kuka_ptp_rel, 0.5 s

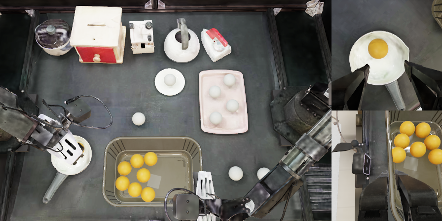R joints 46 13 16 -55 44 80, -261 -43 125, 6 71 -70, 100 -1 8, 7. L joints -28 -13 44 9 58 -82, -103 230 96, 7 -11 -99, -67 -74 4, 48. Camera -294 -12 867, 35 -2 -93, -3 -100 1

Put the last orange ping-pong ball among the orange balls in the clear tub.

R: GRIP(0.0)
L: PTP_REL {A1 0.06, A2 0.36, A3 -0.09, A4 0.06, A5 -0.03, A6 -0.13}
L: GRIP(48.9)
